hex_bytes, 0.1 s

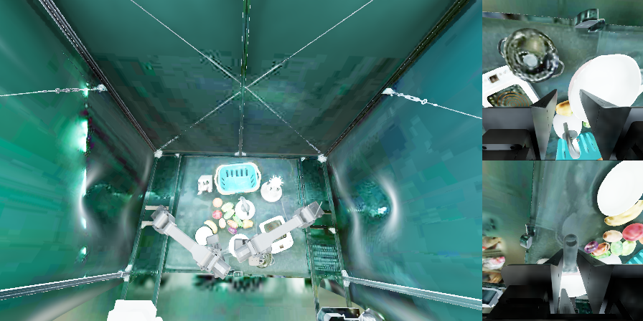R -80 1122 11, 23 97 11, -30 -4 95, 16. L 74 1120 45, -10 99 1, -99 -10 2, 36. Camera 1262, 2 90 44, 100 -2 0

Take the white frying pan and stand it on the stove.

800800800800800800FFF80080980B8008008009A8
